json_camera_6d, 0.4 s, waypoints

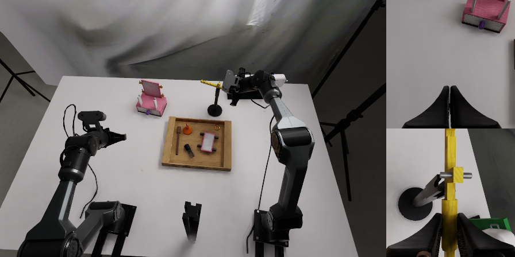R 155 -175 969, -41 -2 91, 27 -96 10, 15. L -312 21 803, -3 -14 99, 100 -4 3, 0. Camera 930, 0 -51 -86
{"right": {"position": [0.155, -0.175, 0.969], "rotation": [-0.871, -0.286, -0.399, 0.267, -0.958, 0.103], "gripper": 0.015}, "left": {"position": [-0.312, 0.021, 0.803], "rotation": [-0.033, -0.989, -0.145, 0.999, -0.038, 0.030], "gripper": 0.000}}

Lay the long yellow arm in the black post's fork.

{"right": {"position": [0.154, -0.172, 0.972], "rotation": [-0.873, -0.278, -0.400, 0.262, -0.960, 0.096], "gripper": 0.000}, "left": {"position": [-0.313, 0.022, 0.803], "rotation": [-0.035, -0.990, -0.138, 0.999, -0.039, 0.025], "gripper": 0.000}}
